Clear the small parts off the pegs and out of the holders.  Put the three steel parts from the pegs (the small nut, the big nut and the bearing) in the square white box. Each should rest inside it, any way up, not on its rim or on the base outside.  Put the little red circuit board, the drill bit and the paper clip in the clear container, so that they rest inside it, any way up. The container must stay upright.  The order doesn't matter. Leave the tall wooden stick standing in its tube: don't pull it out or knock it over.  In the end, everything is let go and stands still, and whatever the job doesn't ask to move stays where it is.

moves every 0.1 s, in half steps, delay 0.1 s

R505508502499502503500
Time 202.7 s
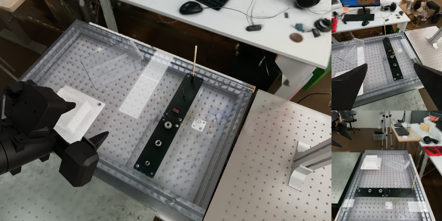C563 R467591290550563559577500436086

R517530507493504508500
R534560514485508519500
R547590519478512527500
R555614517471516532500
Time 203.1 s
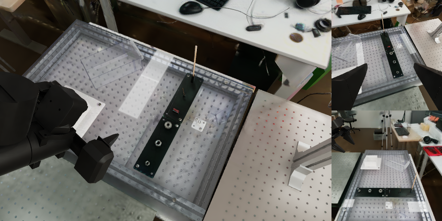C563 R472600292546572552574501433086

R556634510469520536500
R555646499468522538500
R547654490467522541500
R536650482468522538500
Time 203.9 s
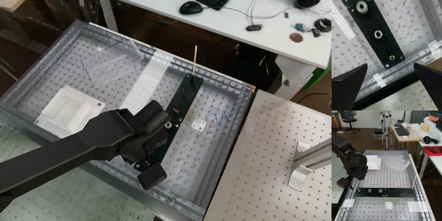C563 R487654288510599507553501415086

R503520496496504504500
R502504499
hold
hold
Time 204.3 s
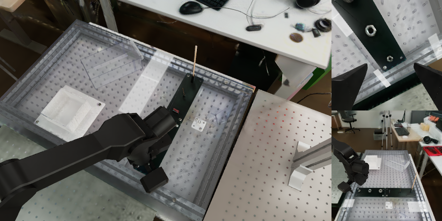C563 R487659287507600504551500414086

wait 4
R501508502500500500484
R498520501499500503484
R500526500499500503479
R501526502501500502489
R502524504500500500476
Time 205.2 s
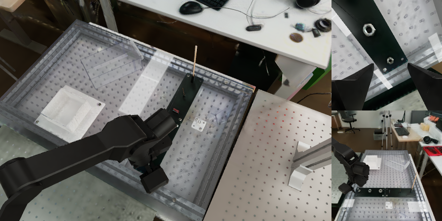C563 R487662287506600503551500414054

R504524503500500500491
R503520501500500500484
R500516500
R502508499500500500488
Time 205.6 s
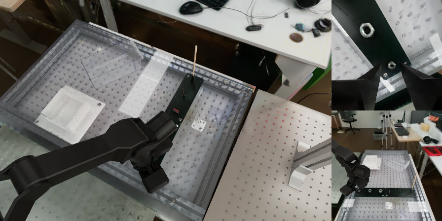C563 R488666287506600504551500414031

R500506500
R499504498498500501478
R499504498500500500486
R501500502500500500494
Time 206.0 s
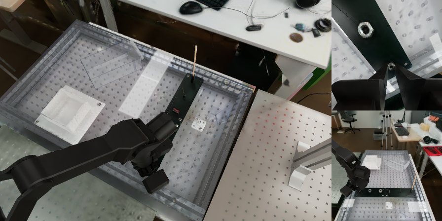C563 R488667287506600504551500414011

R500502500
hold
hold
R499496498
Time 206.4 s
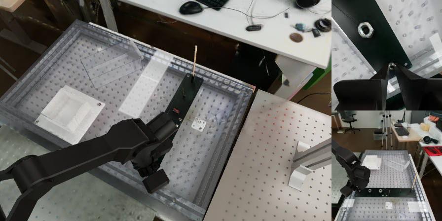C563 R488667287506600504551500414010

R501490497
R500478500
R501466502
R492446506502496499490
R479430511502492499490
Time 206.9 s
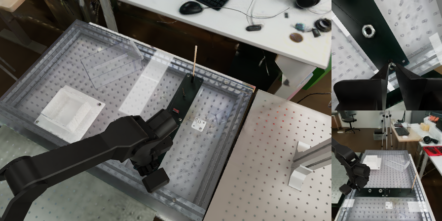C563 R487662287506600504551500414010

R454428525500488500490
R435438535498488501490
R454466525500494500490
R484488508
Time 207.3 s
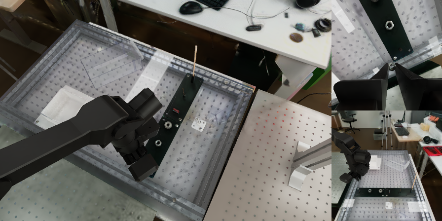C563 R480650292505600504557500418010

hold
hold
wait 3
R493502508500498500490
R475504530500492500490
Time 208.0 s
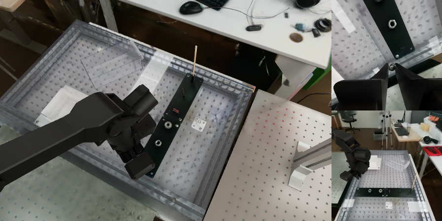C563 R477649293505600504557500418010

R443506560500484500490
R414506583500478500490
R386508594500474500490
R366510594500472500490
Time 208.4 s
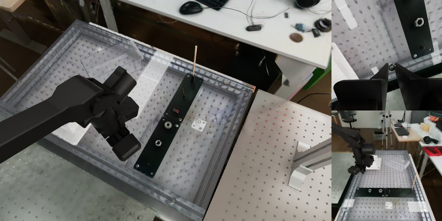C563 R467650303505600505565500424010

R350510585500470500490
R345512575500470500490
R348510558498472501490
R366510540500476500490
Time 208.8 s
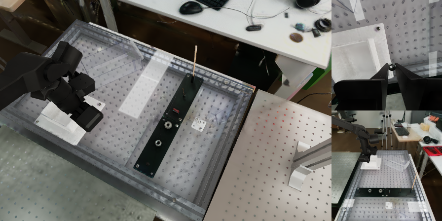C563 R434652322504600506581500441010

R396506525500482500490
R436504511500490500490
R477502507
hold
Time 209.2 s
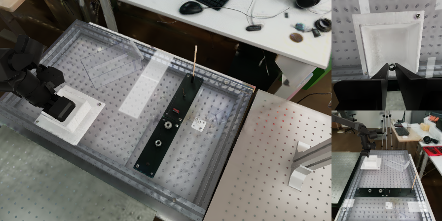C563 R416653326504600506587500450010

hold
hold
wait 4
R499512498
R497524499
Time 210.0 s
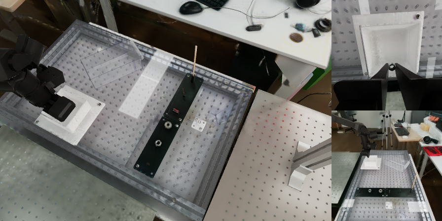C563 R416653326504600506587500450010

R497528499
R498520501
R500520500
R498524501
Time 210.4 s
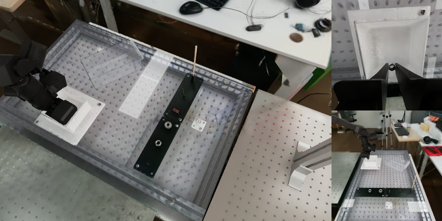C563 R416658326504600506587500450010

R498532501
R500520500
R500518500
R500524500
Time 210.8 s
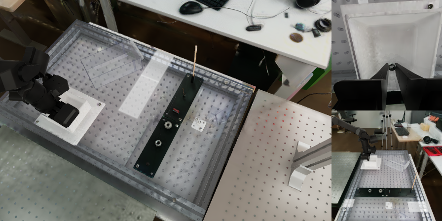C563 R416663326504600506587500450010

R500530500
R500520500
R500510500
R500508500
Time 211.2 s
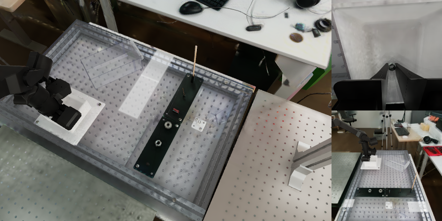C563 R416667326504600506587500450010

R500506500
R501502502
R500502500498500501525
R500500500498500501525
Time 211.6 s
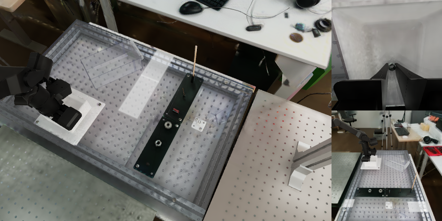C563 R416668326504600506587500450011

R500498500500500500522
R500496500
R504464496
R511430495
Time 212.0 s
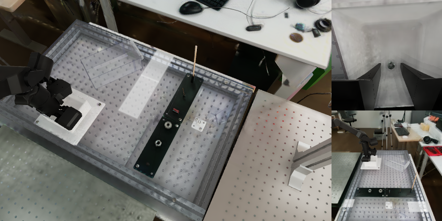C563 R416667326504600506587500450035

R526410494
R536414487
R526450494
R507482496
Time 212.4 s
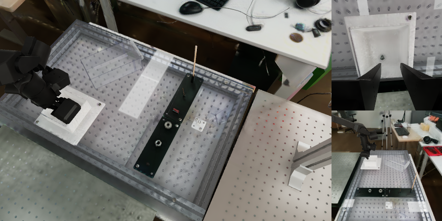C563 R421652324504600506586499449035

hold
hold
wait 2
R511500504501498502500
R544506503
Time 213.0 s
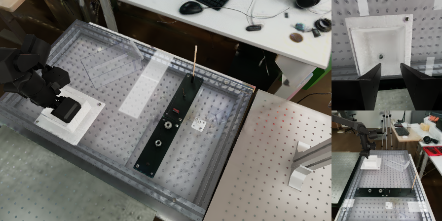C563 R422651324504600506586500450035

R587508504
R628514497500498500500
R661514487500496500500
R677518470
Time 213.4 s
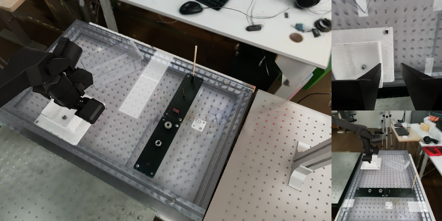C563 R441653324503600506587500451035

R684518451
R680520435501498497500
R664520425
R636518423502496499500
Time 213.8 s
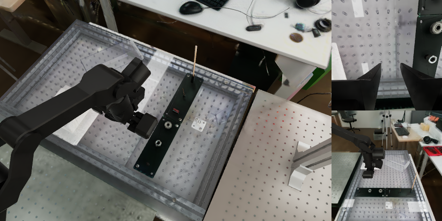C563 R477657313503600506588500452035

R602514436
R560508459
R524504486
hold
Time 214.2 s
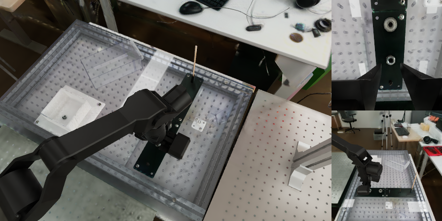C563 R495660302503600507588501453035

hold
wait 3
R499510503499498498500
R499524503
R499528503
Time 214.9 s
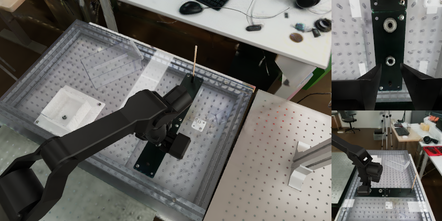C563 R495661302503600507588501453035

R501528502
R503520501
R501514502
R500508500
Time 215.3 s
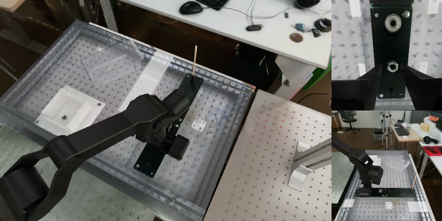C563 R495666303502600507589501454035

R502506499
R500502500502500499474
R500500500502500499474
R502500499500500500488
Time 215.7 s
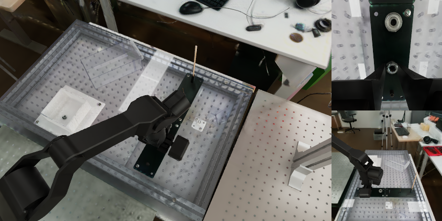C563 R495667303503600507589501454018

R500498500500500500494
R500500500500500500494
R500502500500500500494
R500494500
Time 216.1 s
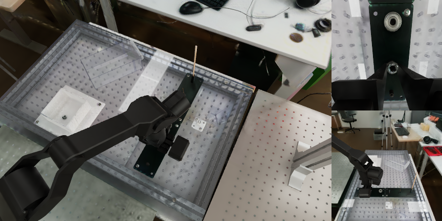C563 R495667303503600507589501454015

R500486500
R500476500
R502466499
R491444504
R479430506
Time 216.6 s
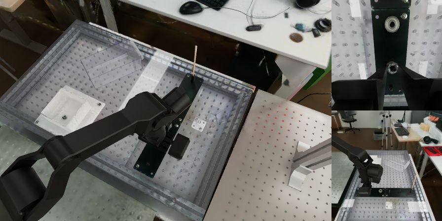C563 R495662303503600507589501454015

R453428517
R432438525
R453466517
R484488504
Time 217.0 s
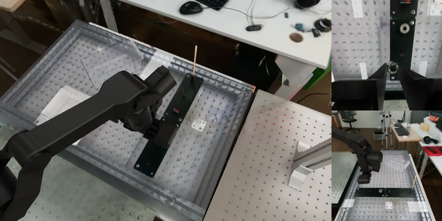C563 R485649307503600508589501454015

R503500496
hold
hold
hold
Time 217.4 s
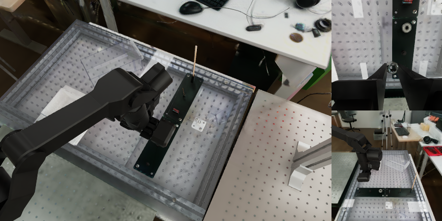C563 R485648307503600507588501453015

R489502510
R453504537
R406506567
R361512585
R330514584498500501490
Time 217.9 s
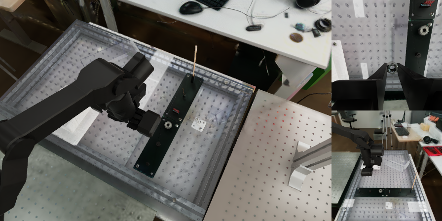C563 R472649316503600507589500454015

R314514575
R312512558501502502504
R328512536
R364510518
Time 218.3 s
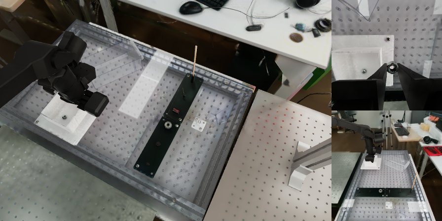C563 R435652329503600506589500454015

R415504509
R466500503
R494498501
R503498501
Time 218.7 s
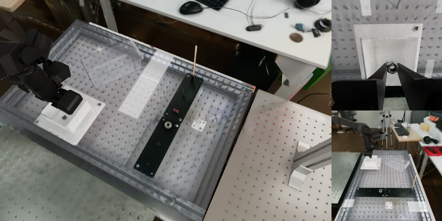C563 R420653331503600506589500454015

hold
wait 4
R500512500
R503522501
R499532498
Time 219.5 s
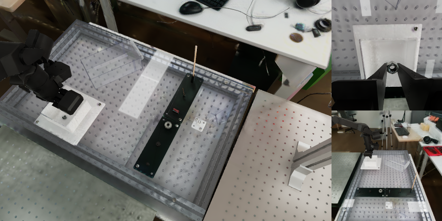C563 R421654331503600507588500453015

R500520500
R499520498
R500524500
R500532500
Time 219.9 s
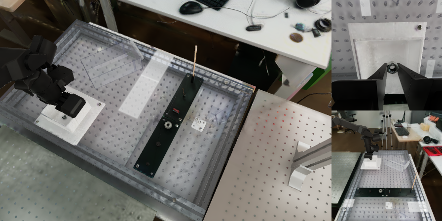C563 R421659331503600507588500453015

R500522500
R500522500
R499526498
R500530500
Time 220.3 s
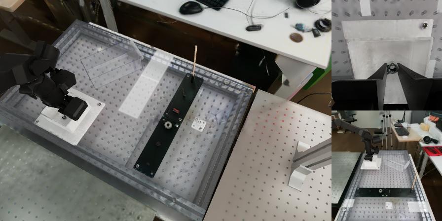C563 R421663331503600507588500453015

R500522500
R500512500
R500508500
R500506500
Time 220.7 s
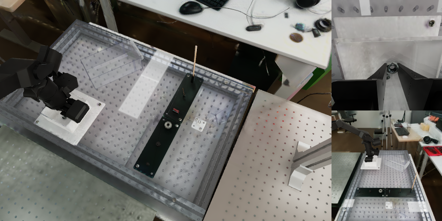C563 R421667331503600507588500453015

R499506498
R499502498500500500524
R500500500500500500524
R501498502500500500515
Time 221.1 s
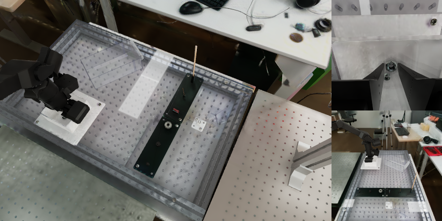C563 R421668331503600507588500453033

R500496500
R506462499
R512430496
R527414496
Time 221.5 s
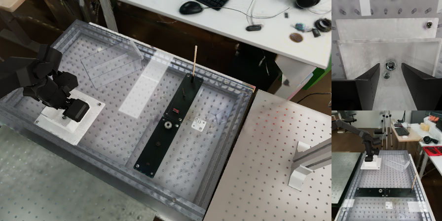C563 R422663331503600507588500453039

R538416490501500497500
R526450498
R508484498
hold
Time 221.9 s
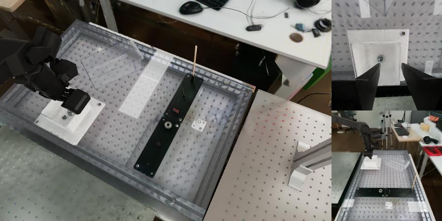C563 R427650330504600508588500453039

hold
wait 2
R515502504
R559506511503500501500
R617510520505500502500
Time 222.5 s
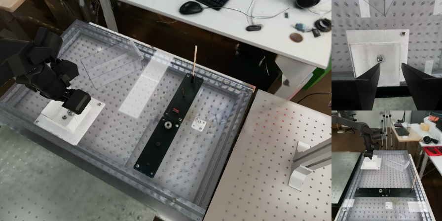C563 R427650330504600508588500453039

R673516515509498500500
R708520497512498496500
R725524473511498495500
R724524451510498493500
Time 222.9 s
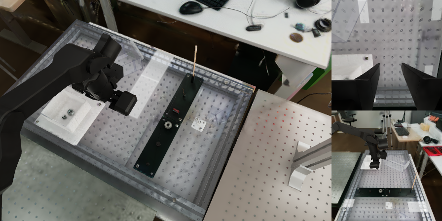C563 R465655331505599514589502454039

R701522436509500491500
R655518434507500492500
R593512454504498494500
R537504484
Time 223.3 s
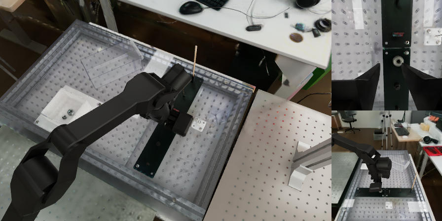C563 R501659319509598519589500454039

R504500500
hold
hold
hold
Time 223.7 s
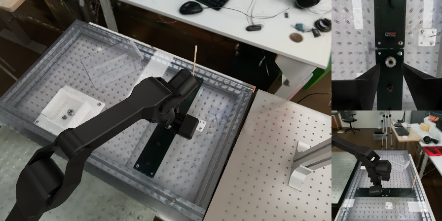C563 R503660318510598519589500455039

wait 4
R501512502
R500522504
R502528504
R502530504
